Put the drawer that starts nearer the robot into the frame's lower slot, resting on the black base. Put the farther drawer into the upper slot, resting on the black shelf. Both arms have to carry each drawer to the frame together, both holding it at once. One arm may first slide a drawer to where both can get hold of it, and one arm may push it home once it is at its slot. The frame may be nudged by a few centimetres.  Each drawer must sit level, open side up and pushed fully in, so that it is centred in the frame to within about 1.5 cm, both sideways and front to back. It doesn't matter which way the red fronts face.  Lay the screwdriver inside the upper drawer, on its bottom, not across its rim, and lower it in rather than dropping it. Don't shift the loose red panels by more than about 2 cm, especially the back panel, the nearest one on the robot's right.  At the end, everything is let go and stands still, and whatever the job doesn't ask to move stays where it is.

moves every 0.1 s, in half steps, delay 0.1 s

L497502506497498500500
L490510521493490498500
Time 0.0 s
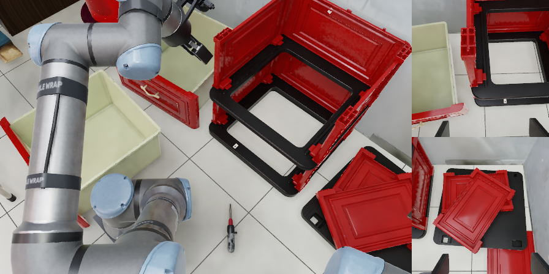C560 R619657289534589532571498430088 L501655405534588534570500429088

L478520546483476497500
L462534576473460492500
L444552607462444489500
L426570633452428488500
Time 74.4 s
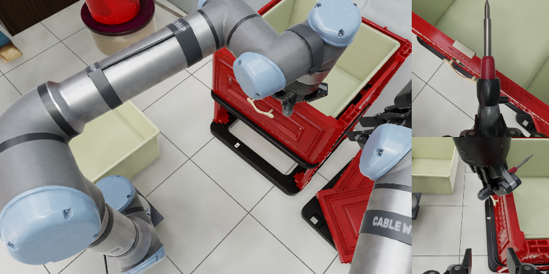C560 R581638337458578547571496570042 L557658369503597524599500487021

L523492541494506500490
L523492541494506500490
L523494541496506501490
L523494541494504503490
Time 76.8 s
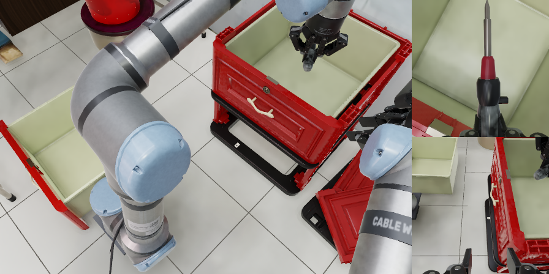C560 R581638337458578547571496570042 L573654400503599510597500475021

L523508541493506501490
L526510541493506501490
L526510541493506501490
L526510541493504501490
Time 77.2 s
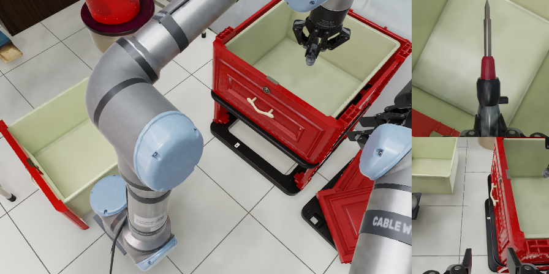C560 R581638337458578547571496570042 L575654405502600508596500473021

L523510539494504503490
L522516537494504503490
L521520536494504503490
L521526536494504503490
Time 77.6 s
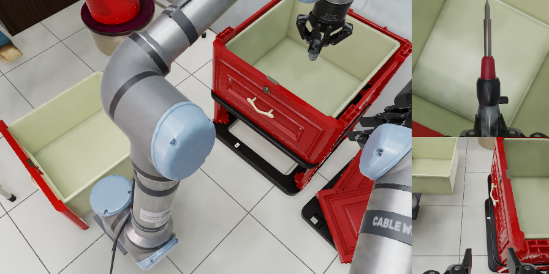C560 R581638337458578547571496570042 L578655409502600505596500471021

L521530536496504501490
L521532536496504501490
L519534534496504501490
L521534536494504500490
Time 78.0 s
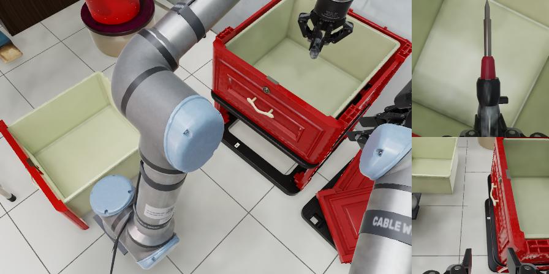C560 R581638337458578547571496570042 L580658414501600504595500470021

L519532531494504500490
L517536526
L514540520
L510546516
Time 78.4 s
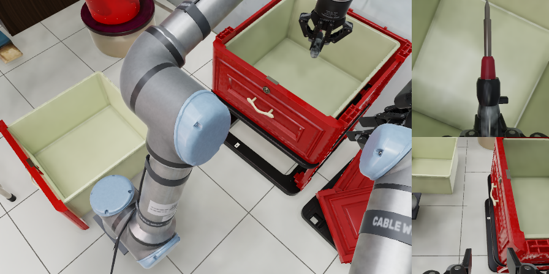C560 R581638337458578547571496570042 L583662417501600502595499468021

L508550511
L507554510497502503490
L507554510
L506554509
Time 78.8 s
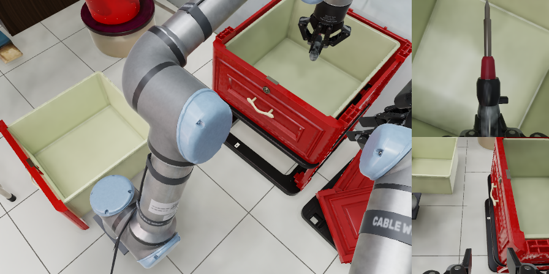C560 R581638337458578547571496570042 L584667419501600501595499468021

L506550509
L504550507
L503552503
L501554501
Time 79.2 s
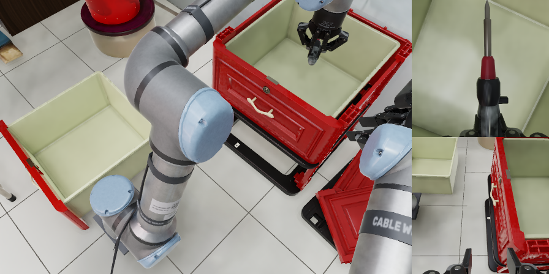C560 R581638337458578547571496570042 L584672420500600501595500467021

L501554501
L500554500
L500552500
L500552500
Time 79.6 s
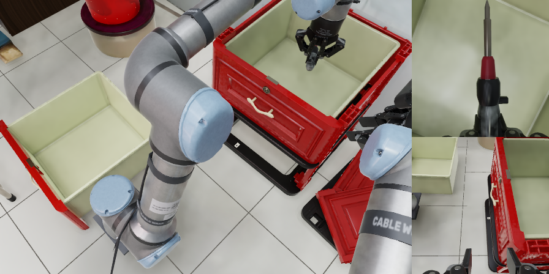C560 R581638337458578547571496570042 L584679420500600500595500467021

L499548499
L499548499
L499548499
L499548499
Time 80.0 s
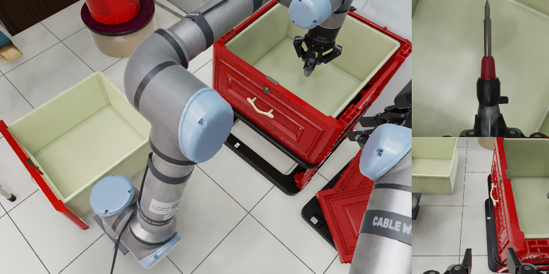C560 R581638337458578547571496570042 L584685420500600500595500467021

L499548499
L500548500
L500550500
L500550500
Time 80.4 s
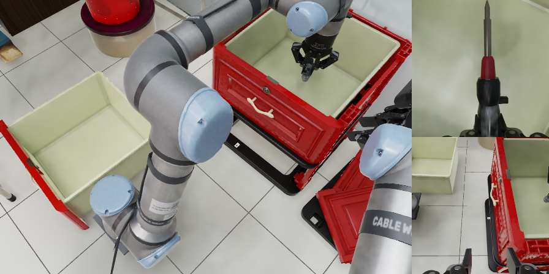C560 R581638337458578547571496570042 L584691420500600500595500467021

L499550499
L499550499
L499552499
L500552500
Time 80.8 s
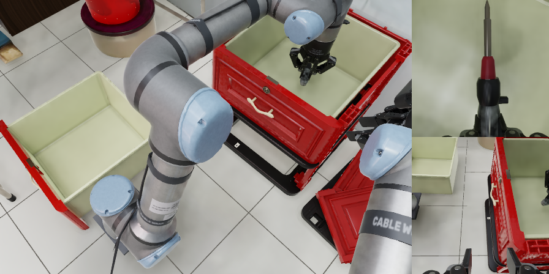C560 R581638337458578547571496570042 L584696420500600500595500467021

L500552500
L500548500
L500546500
L499542499
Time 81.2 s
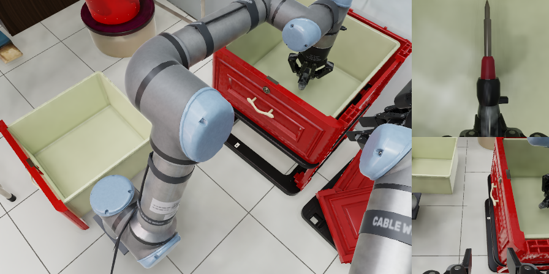C560 R581638337458578547571496570042 L584701420500600500595500467021

L499538499
L499536499
L499532499
L500530500
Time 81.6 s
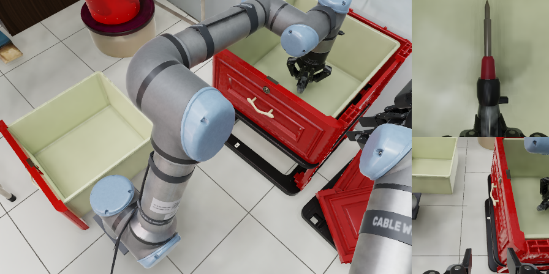C560 R581638337458578547571496570042 L584705420500600500595500467021

L500524500
L500522500
L500520500
L499520499
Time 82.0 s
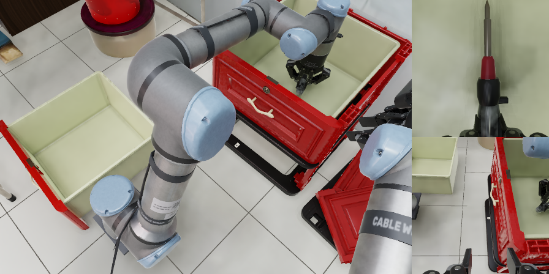C560 R581638337458578547571496570042 L584708420500600500595500467021

L499520499
L499520499
L499518499
L501518499
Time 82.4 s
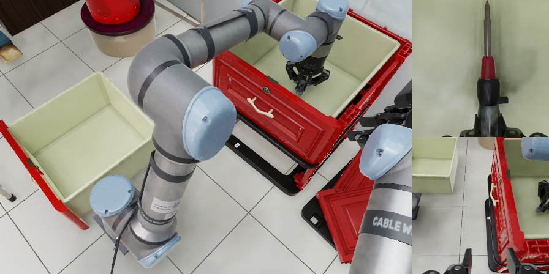C560 R581638337458578547571496570042 L584709420500600500595500467021

L501516499
L501516499
L499514499
L499514499
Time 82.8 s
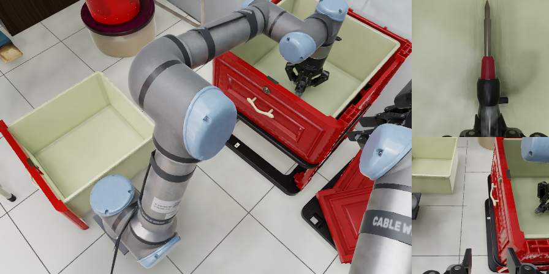C560 R581638337458578547571496570042 L584710420500600500595500467021

L499514499
L500514497
L500514497
L500516497
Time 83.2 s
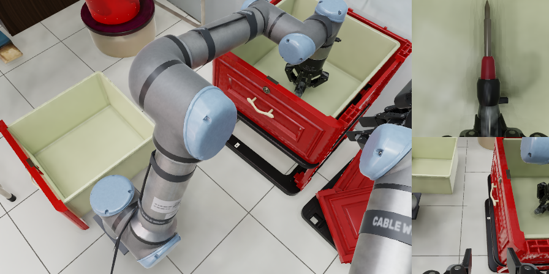C560 R581638337458578547571496570042 L584711420500600500595500467021

L499516499
L499514499
L499512499
L500510500
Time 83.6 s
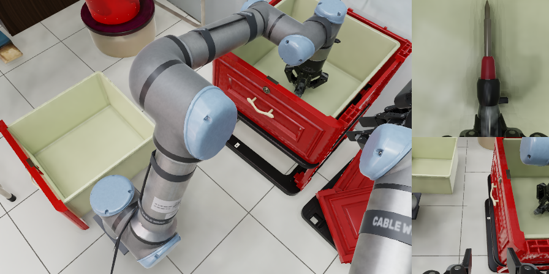C560 R581638337458578547571496570042 L584712420500600500595500467021

L501508499500500500522
L501508499500500500522
L501504499500500500522
L499502499500500500522
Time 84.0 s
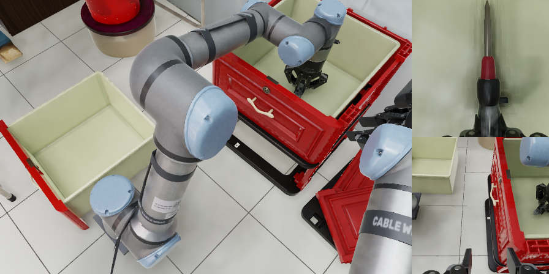C560 R581638337458578547571496570042 L584713420500600500595500467025

L499500499500500500513
hold
hold
hold
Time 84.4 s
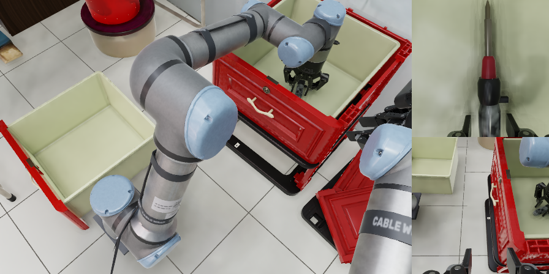C560 R581638337458578547571496570042 L584714420500600500595500467042

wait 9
L501472501
L501442501
L501394501
L500356500
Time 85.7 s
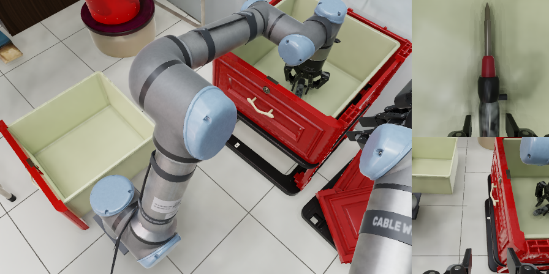C560 R581638337458578547571496570042 L584711420500600500595500467042

L500330500
L500314500
L499354499
L494352494
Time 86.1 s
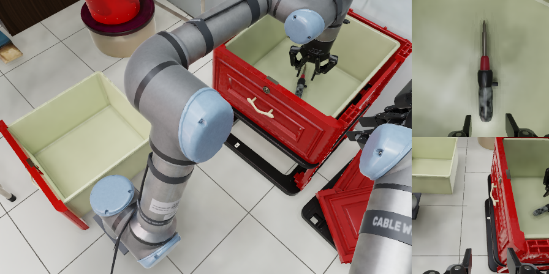C560 R581638337458578547571496570042 L584692420500600500595500467042

L490348490
L482336481
L474324473
L476364476
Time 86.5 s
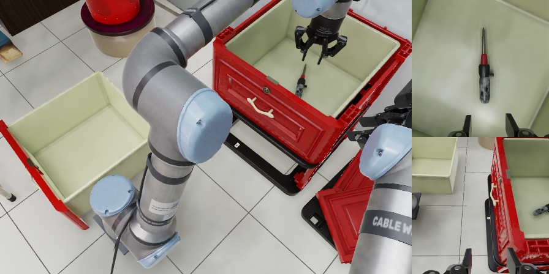C560 R581638337458578547571496570042 L583674419500600500595500467042

L467366463
L458366454
L465396461
L472426471
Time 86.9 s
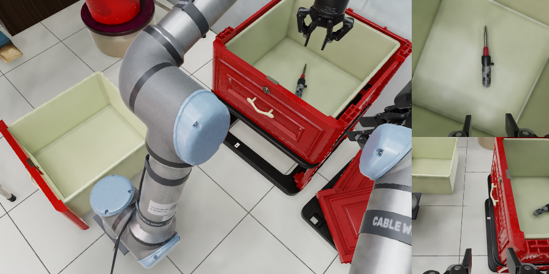C560 R581638337458578547571496570042 L580657415500600500594500467042

L483456483
L492478491
L496490496
L499496499
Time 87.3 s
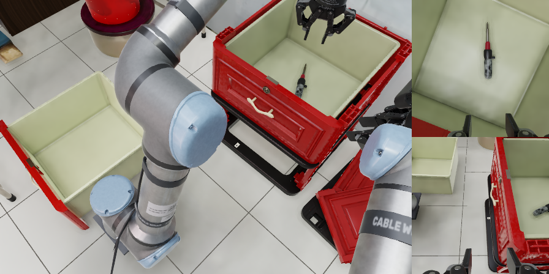C560 R581638337458578547571496570042 L577650413500600500594500467042

hold
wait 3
L494502508
L473506532500498500500
L438514568500496500500
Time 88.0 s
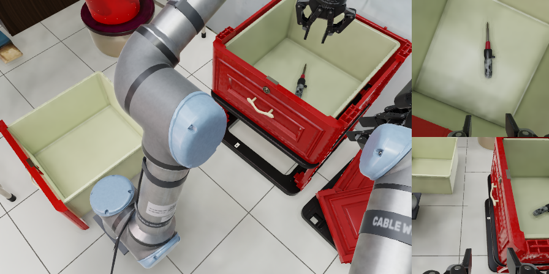C560 R581638337458578547571496570042 L577649413500600500595500467042

L392524607501492499500
L342534644503490500500
L289544670504486499500
L322538638503490500500
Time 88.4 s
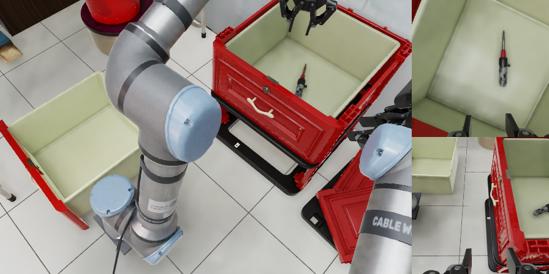C560 R581638337458578547571496570042 L566651424501600501595500470042

L282546643504488501500
L240556643504486501500
L284546611504488501500
L235558609506486503500
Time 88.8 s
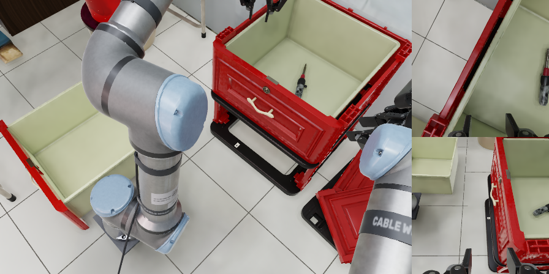C560 R581638337458578547571496570042 L540656442501600503597500475042

L301546573504488501500
L248560571504486504500
L307548548503490503500
L248564541503486503500
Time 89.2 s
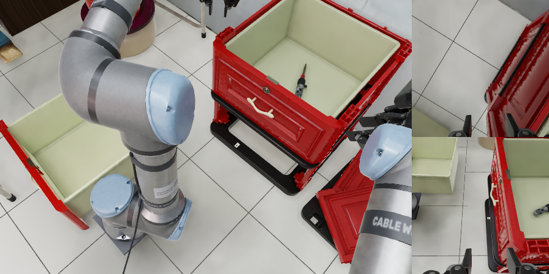C560 R581638337458578547571496570042 L512663453499600505598502480042

L304550525503490503500
L249566511503486503500
L207582488503484506500
L258570483503486506500
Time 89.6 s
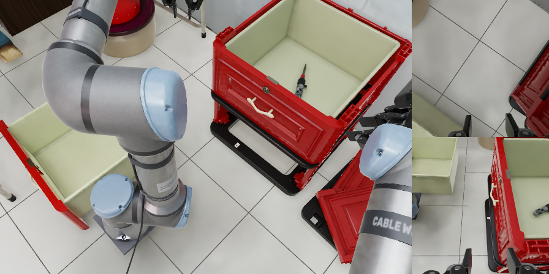C560 R581638337458578547571496570042 L485669457498600506599503485042

L231584457503484506500
L306564460501488504500
L280576437501486504500
L267586411501486507500
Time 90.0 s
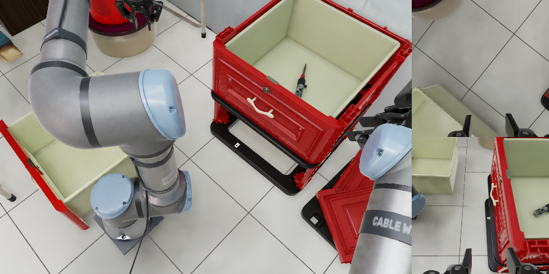C560 R581638337458578547571496570042 L454678454495600507600505492042

L313572422500488506500
L308580402500486506500
L319582391498486507500
L325584380498486507500
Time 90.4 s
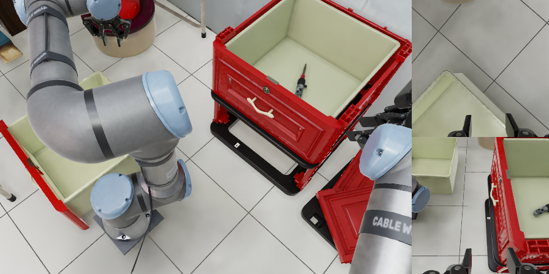C560 R581638337458578547571496570042 L429687445492599507600508497042

L342582380498488507500
L373570392499490504500
L408554416499492504500
L443536444499494501500
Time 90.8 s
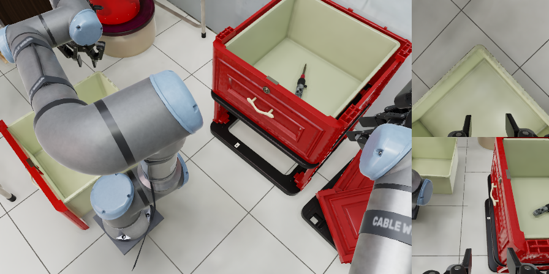C560 R581638337458578547571496570042 L410696431489599506599511502042

L468522467
L485512481
L493508490
L496504496
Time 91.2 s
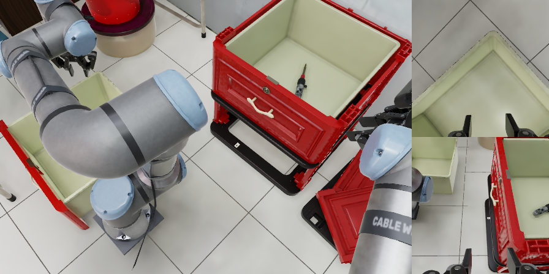C560 R581638337458578547571496570042 L405699426489599506599511504042

L499504499
hold
hold
hold
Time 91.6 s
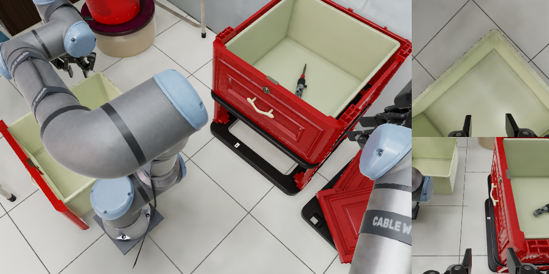C560 R581638337458578547571496570042 L404700425489599506599511505042

L492504497500498500500
L466514485501490499500
L426530463506478497500
L385548436509466494500
L346566404513452493500
L321578372517442492500
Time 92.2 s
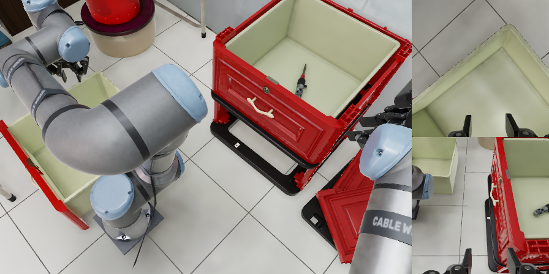C560 R581638337458578547571496570042 L397703421489599506599510513042

L309586342520434495500
L352568370516448496500
L358568353517446497500
L370568342517444500500
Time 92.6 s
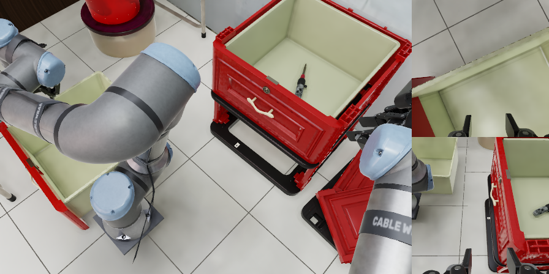C560 R581638337458578547571496570042 L376713406490599511593505537042

L376570328518442502500
L390566326518442502500
L411558341517450503500
L437542377511462503500
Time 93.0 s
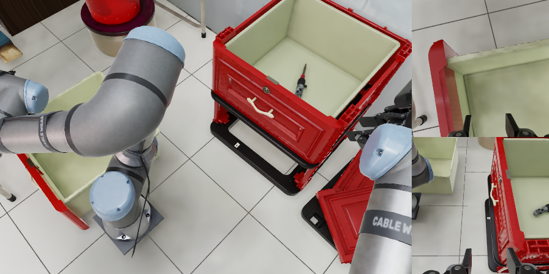C560 R581638337458578547571496570042 L360721386487598515582502557042

L460526419508474503500
L478514452504486501500
L489506474501492501500
L495502489
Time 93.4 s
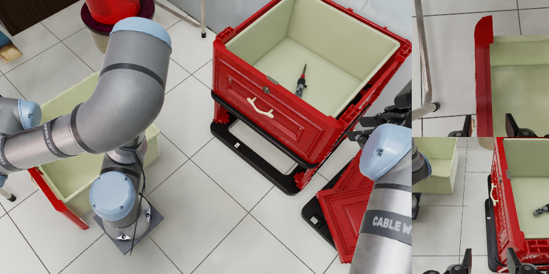C560 R581638337458578547571496570042 L354725374484597517574500567042

L499500496
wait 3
L500510500
L499520499
L499530499
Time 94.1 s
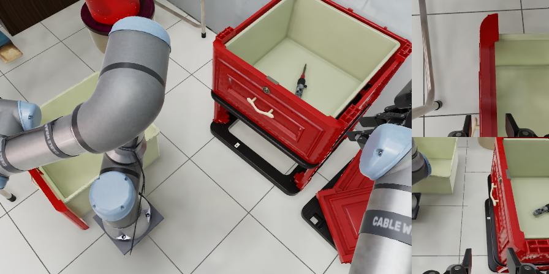C560 R581638337458578547571496570042 L354726373483597517573500569042

L499534499
L500536500
L500534500
L500532500
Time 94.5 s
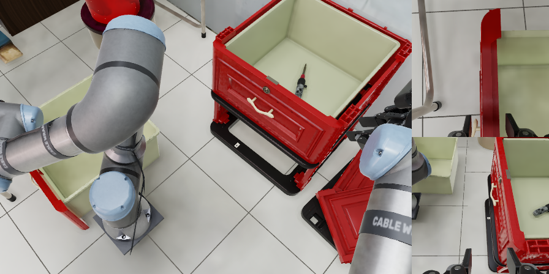C560 R581638337458578547571496570042 L354729373483597517573501569042

L500528500
L500526500
L500524500
L500522500
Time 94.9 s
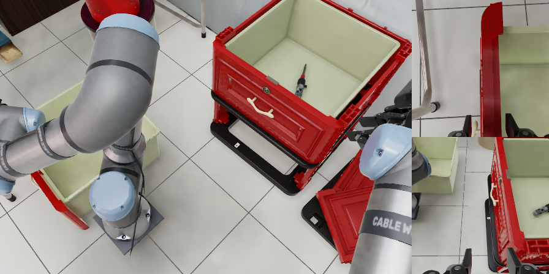C560 R581638337458578547571496570042 L354732373483597517573501569042

L500520500
L500518500
L500516500
L500514500
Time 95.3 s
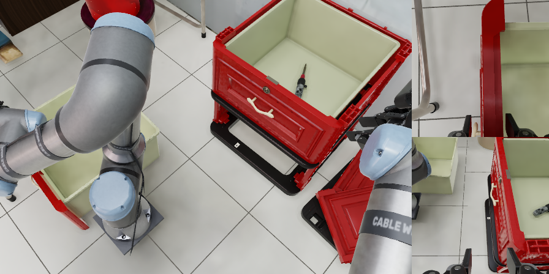C560 R581638337458578547571496570042 L354735373483597517573501569042

L500512500
L500512500
L501512501
L501510501
